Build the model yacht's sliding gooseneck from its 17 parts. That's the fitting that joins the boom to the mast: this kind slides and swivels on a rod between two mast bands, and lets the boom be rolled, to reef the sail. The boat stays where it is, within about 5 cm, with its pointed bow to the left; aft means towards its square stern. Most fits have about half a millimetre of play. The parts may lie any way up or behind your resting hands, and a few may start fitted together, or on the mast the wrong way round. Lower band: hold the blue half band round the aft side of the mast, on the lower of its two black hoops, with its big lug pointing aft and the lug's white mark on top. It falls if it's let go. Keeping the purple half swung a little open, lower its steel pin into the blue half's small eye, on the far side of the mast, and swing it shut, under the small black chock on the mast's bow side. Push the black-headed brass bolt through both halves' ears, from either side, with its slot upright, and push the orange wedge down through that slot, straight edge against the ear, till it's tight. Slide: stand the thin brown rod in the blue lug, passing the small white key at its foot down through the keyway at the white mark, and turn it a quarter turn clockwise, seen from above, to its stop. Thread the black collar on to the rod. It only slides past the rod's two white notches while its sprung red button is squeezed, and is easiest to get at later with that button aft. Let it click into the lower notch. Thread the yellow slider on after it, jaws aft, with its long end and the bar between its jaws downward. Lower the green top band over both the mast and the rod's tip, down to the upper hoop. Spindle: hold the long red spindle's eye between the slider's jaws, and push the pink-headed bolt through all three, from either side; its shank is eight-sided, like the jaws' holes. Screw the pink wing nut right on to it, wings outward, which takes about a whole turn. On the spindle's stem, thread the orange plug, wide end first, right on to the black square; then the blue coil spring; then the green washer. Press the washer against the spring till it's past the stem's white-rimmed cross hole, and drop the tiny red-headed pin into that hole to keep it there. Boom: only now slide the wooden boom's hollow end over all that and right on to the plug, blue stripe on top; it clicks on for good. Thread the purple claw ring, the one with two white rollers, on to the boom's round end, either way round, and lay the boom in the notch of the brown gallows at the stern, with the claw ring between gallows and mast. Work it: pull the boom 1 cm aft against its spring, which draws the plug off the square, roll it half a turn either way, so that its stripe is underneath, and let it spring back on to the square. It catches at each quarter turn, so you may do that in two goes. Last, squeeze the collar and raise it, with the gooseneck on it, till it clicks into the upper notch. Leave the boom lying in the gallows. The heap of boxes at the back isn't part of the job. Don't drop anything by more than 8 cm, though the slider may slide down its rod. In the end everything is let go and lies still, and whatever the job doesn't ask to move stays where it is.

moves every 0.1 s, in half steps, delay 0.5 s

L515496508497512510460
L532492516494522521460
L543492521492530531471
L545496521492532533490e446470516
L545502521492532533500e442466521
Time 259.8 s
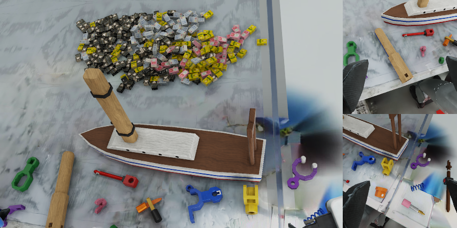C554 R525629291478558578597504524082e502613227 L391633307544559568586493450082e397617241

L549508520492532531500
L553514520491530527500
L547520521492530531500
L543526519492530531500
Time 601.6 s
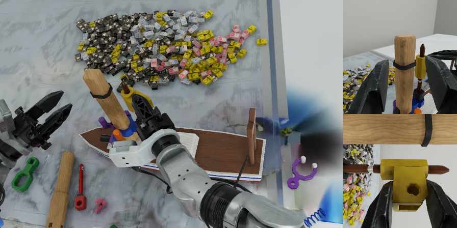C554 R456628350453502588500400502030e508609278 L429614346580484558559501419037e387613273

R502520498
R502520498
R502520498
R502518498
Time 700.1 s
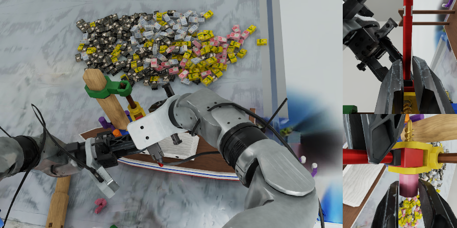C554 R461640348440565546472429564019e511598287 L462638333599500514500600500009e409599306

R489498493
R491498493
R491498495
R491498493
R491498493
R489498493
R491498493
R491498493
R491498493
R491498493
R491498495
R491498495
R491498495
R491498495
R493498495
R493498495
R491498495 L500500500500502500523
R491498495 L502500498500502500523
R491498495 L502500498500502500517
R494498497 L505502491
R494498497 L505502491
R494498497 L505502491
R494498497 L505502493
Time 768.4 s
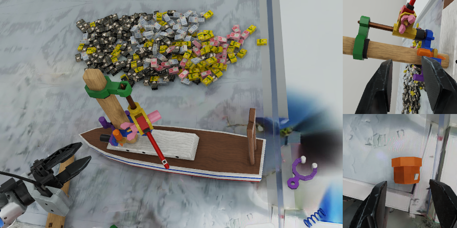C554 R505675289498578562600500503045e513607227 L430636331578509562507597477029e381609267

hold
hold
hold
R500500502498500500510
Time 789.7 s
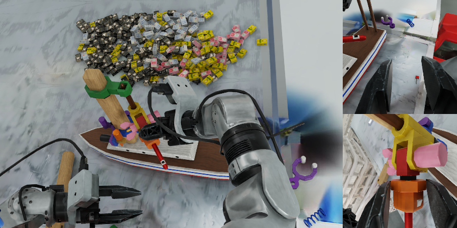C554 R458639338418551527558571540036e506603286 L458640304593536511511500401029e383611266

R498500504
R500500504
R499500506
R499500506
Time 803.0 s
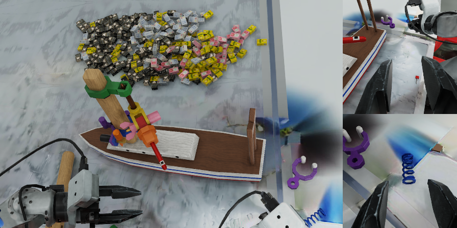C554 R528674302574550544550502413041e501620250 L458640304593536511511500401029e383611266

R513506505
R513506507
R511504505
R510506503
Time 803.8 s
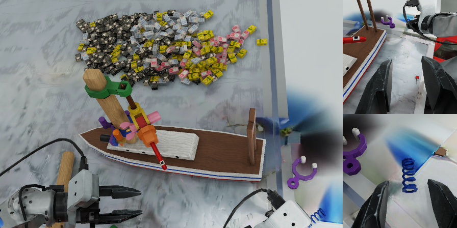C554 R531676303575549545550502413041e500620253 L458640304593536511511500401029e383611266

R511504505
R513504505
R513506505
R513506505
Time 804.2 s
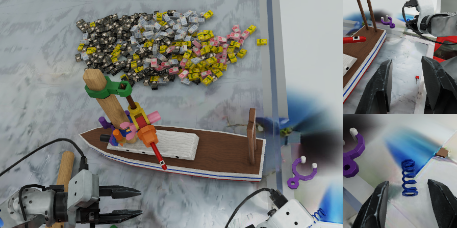C554 R532677304575549545550502413041e500620254 L458640304593536511511500401029e383611266

R510504503
R508502501
R506500499
R504500502
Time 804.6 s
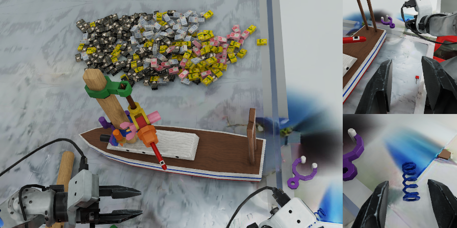C554 R533677305575549545550503413041e499620256 L458640304593536511511500401029e383611266

R504500502
R504500502
hold
hold
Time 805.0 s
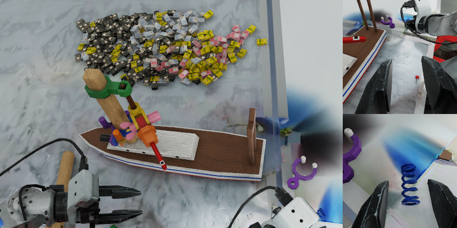C554 R534678305575549544550502413041e498620257 L458640304593536511511500401029e383611266

hold
hold
R502498502500500500460
R502500500500500500460
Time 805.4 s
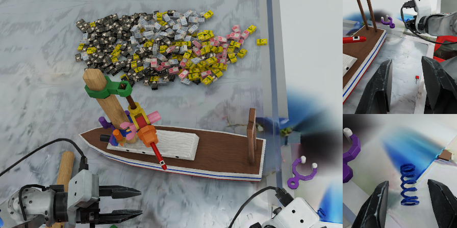C554 R534678305575549544550502413041e498620257 L458640304593536511511500401029e383611266

R500500500500500500472
R500502498500500500484
R500500500500500500484
R500500498498500500484
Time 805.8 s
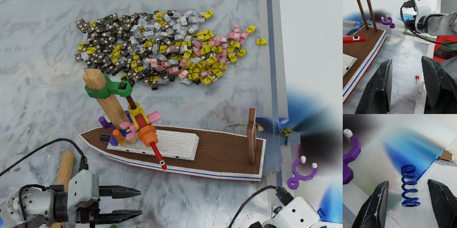C554 R534678305575549544549502413034e498620258 L458640304593536511511500401029e383611266

hold
hold
hold
hold
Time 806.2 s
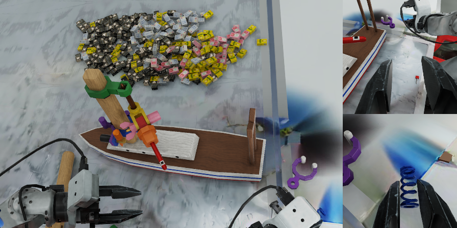C554 R535678305575549545550503413017e498620258 L458640304593536511511500401029e383611266

hold
hold
hold
R498478502502498500490 L503494506500506514500
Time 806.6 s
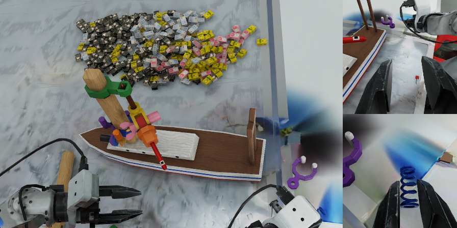C554 R535678306575549544549503413017e499620257 L458640304593536511511500401029e383611266

R498456504502496502490 L506486513500512530500
R473454511507482509490 L508482515499518540500
R442464521510468519490 L507486511495518543500
R428472523513460523490 L505490509495518545500
R430470524515458522490 L503492510493518547500
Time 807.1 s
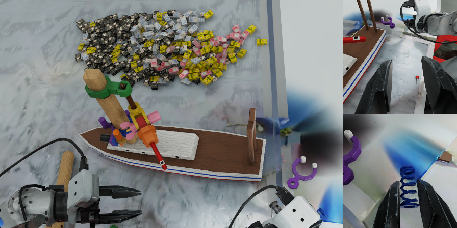C554 R535678305575549544549502413017e500620256 L458640304592537510511501401029e383611268

R430470522515458522490 L501492510493518547500
R432470518513460523490 L499492512493516547500
R433470516513460523490 L497500506494508531500
R433472516513460523490 L493508505494500517500
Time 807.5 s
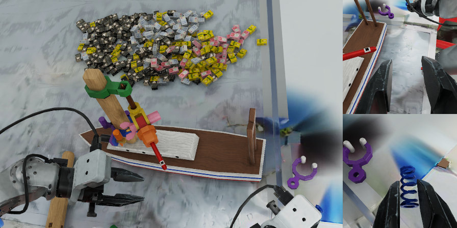C554 R531671305568551553559507419017e507617248 L460636308583556503500505400029e385607280

R435472516513460523490 L492508503496496504500
R435470514513460523490 L497500506
R435470512513462523490 L499498508
R435470512513462523490 L499496508
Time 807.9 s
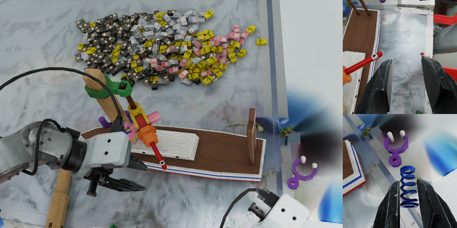C554 R520667308545554571575519437017e512613242 L462632311566575493486504401029e392602295

R437470511513460523490 L499496508
R439470509511460521490 L499496508
R437470511511460521490 L501496508
R435468514513460523490 L501496508
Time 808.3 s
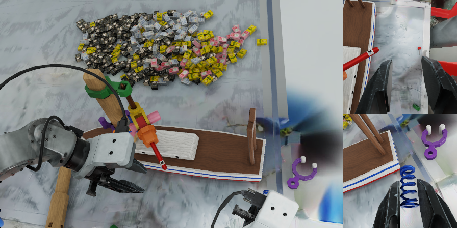C554 R509662310520552583585533459017e517610240 L461634310562578491486500401029e393601297

R437468511513462523490 L501496508
R439468509511462523490 L501496508
R439466511511460523490 L501496508
R439466511513460523490 L499496508
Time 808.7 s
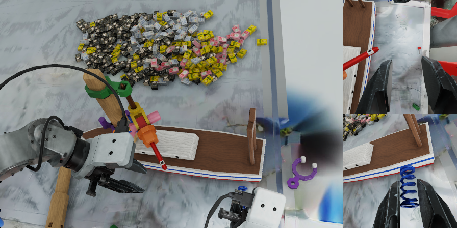C554 R498658311493548587588545483017e520607240 L461634310562578491486500401029e393601297

R445470509511464521490 L501496508
R455476507508470517490 L501496508
R462480506506476515490 L499496508
R481486506505486509490 L499496508
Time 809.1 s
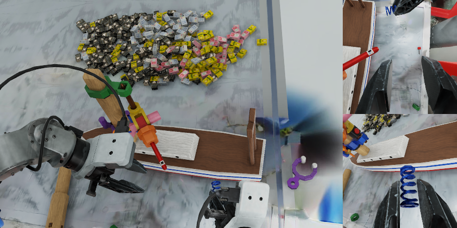C554 R487653313466540585583556507017e522606243 L461634310562578491486500401029e393601297

R485488508505490507490 L499496508
R485486510505490507490 L501496508
R485484510505490507490 L501496508
R487486510503492508490 L501496508
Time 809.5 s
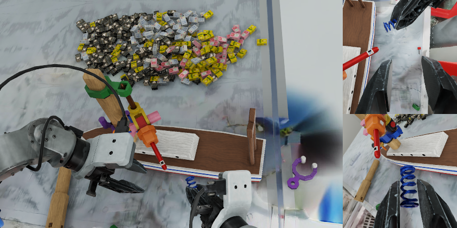C554 R477648314444530577572563528017e522606247 L461634310562578491486500401029e393601297

R491488509503494508490 L501496506
R491488511505494507490 L501496506
R493488509505496505490 L501496506
R493488511505496505490 L501496506
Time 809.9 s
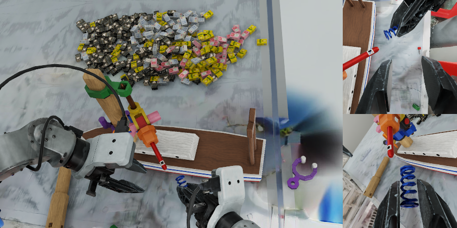C554 R473647314436526572567566535017e522606249 L461634310562578491486500401029e393601297

R495488509503496506490 L501496506
R497488510 L500498504
R501490510 L500498504
R503492510 L500498504
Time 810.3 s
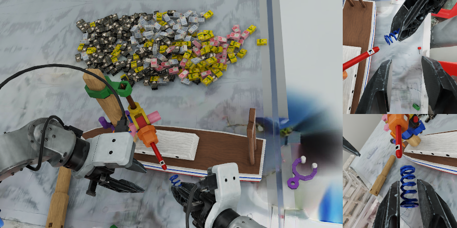C554 R471646314431523569563567539017e522607251 L461634310562578491486500401029e393601297

R503492510 L500498504
R503492510 L500498504
R503490512 L500498504
R503490512 L500498504
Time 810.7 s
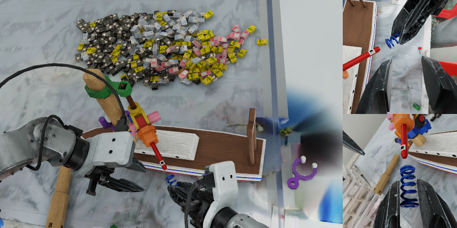C554 R469646314429522567560568542017e522607251 L461634310562578492486501401029e393601297

R503492510 L500498504
R503492510 L500498504
R503492510
R505492509
R505492509
R503492508
